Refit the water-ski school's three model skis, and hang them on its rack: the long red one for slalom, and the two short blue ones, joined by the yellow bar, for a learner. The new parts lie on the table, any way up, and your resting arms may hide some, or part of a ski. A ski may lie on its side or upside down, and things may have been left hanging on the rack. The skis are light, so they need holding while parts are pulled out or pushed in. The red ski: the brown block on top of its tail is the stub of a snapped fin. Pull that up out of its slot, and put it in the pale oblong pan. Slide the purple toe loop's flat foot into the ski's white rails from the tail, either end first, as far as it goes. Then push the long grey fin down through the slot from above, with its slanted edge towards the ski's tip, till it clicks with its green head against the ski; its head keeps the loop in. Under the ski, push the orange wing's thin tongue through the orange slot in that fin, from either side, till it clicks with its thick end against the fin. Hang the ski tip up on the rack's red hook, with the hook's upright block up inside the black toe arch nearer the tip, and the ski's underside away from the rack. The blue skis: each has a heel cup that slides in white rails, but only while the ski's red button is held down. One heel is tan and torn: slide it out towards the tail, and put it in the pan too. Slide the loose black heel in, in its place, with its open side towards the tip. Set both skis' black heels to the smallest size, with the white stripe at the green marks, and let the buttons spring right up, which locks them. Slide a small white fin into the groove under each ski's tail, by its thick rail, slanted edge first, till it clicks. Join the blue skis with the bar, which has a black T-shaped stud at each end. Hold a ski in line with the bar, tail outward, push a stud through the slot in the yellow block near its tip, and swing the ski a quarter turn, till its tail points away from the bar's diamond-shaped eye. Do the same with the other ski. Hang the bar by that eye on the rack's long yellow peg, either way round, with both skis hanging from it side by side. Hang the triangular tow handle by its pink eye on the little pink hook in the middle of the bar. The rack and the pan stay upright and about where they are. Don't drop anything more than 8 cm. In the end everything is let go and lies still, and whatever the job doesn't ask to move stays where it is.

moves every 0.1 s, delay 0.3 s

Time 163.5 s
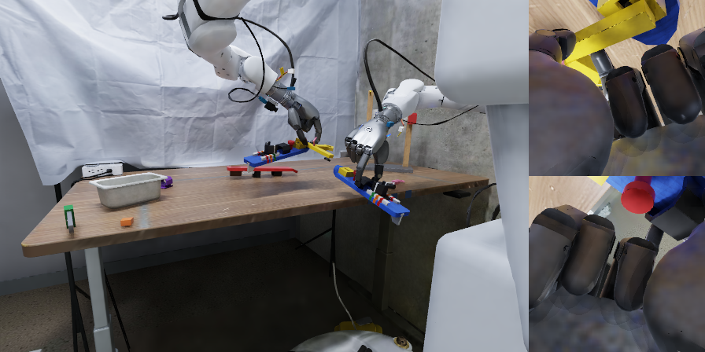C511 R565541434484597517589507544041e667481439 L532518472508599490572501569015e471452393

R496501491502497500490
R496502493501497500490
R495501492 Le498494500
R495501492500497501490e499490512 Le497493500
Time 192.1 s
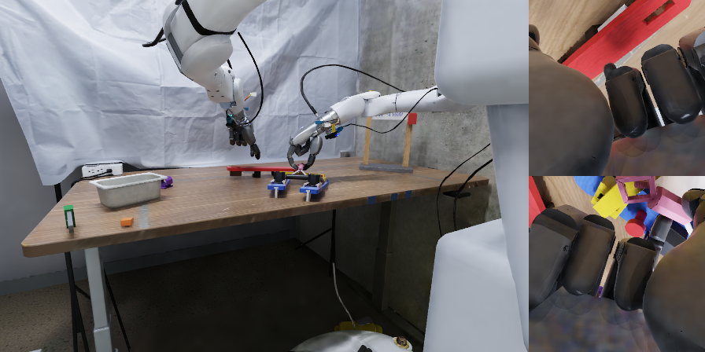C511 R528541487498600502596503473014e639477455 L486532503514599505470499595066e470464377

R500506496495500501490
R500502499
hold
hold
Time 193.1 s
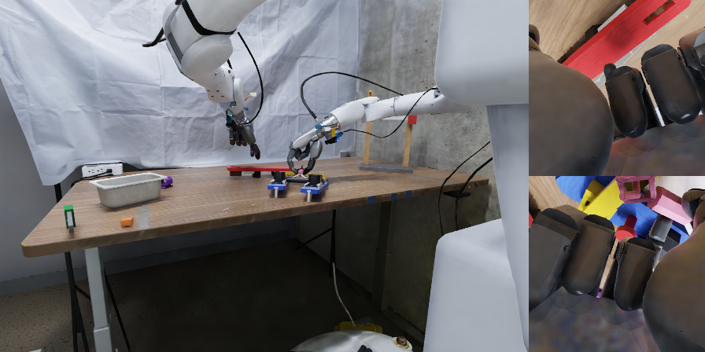C511 R528544485496600496596502473014e637477455 L486532503514599505470499595066e470464377

hold
hold
hold
R503488502501500499500
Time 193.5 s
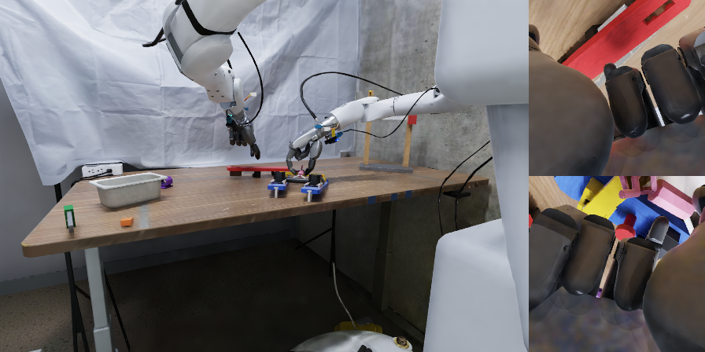C511 R528544485496600496596503473027e637477456 L486532503514599505470499595066e470464377

R506476503
R516476507506502499500
R524486510509504497500
R527495506508504497500
R515498502504502498500
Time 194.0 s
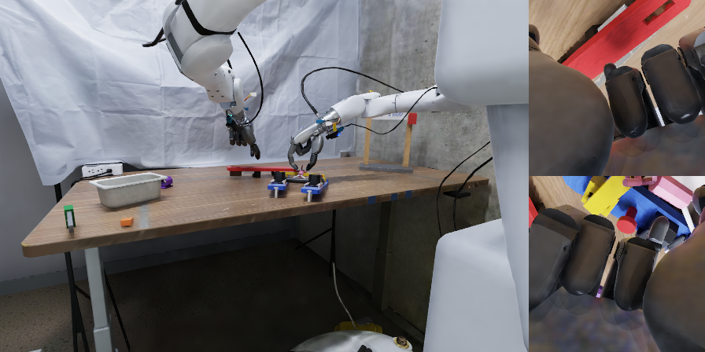C511 R530538486498600497596502473027e639477456 L486532503514599505470499595066e470464377

R513498502504501498505
R512497503504501498505
R513497504504502499500
R511498503504501499500
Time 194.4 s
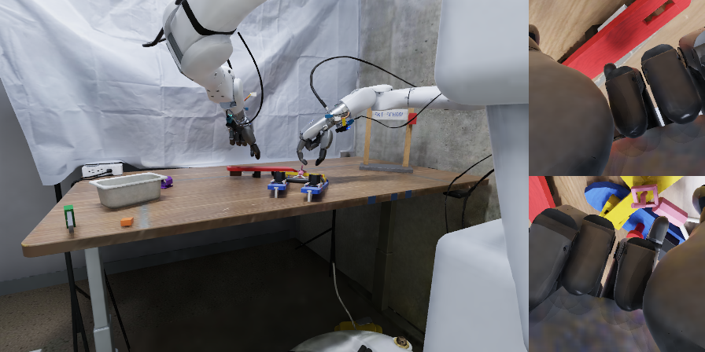C511 R538536489501600507595501469028e649477453 L486532503514599505470499595066e470464377

R509499502503501499500
R507499502502501499500
R507499502502501499500
R507498502503501499500
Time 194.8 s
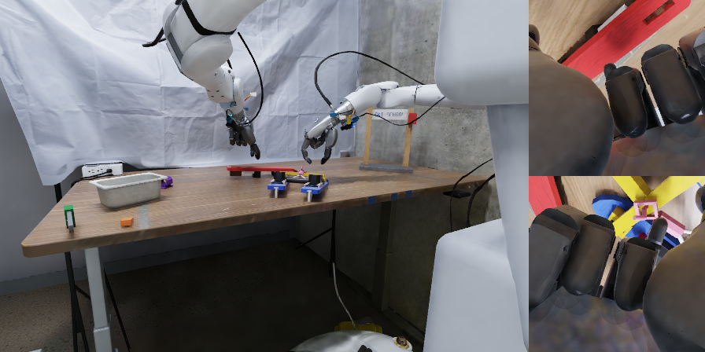C511 R542535490503599512594501467031e654476452 L486532503514599505470499595066e470464377

R507498502
R504499501
R502500500
hold
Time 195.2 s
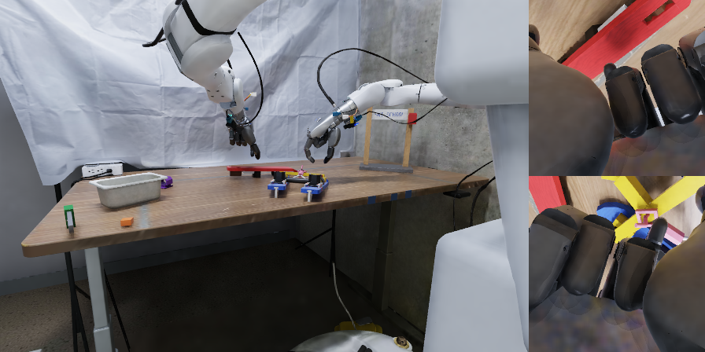C511 R545534491505599515594501466031e656476451 L486532503514599505470499595066e470464377

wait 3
R489501508
R479503517
R473503522
R473503523
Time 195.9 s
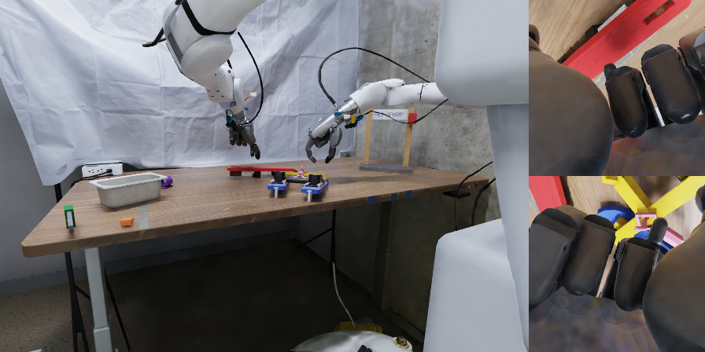C511 R545534491505599515594501466031e656476451 L486532503514599505470499595066e470464377

R479510518500501501500
R485516513
R492517507
R496514503
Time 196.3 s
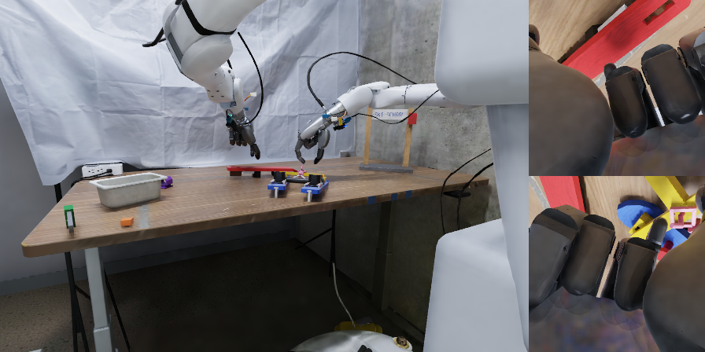C511 R536536499504599515594501465031e646475455 L486532503514599505470499595066e470464377

R498512502
R500512501
R500510500
R500506500
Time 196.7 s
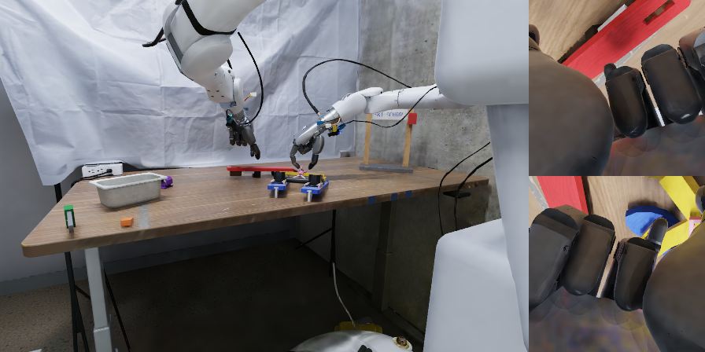C511 R533542502504599515594502465031e641475456 L486532503514599505470499595066e470464377

R500506500
R500507501
R500508501
R500508501
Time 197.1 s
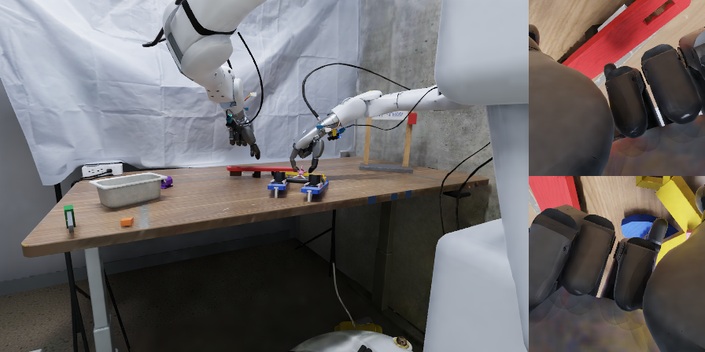C511 R533545502504599515594502465031e640476456 L486532503514599505470499595066e470464377

R500505501
R500502500
R499500500500500500467
R499500500500500500467
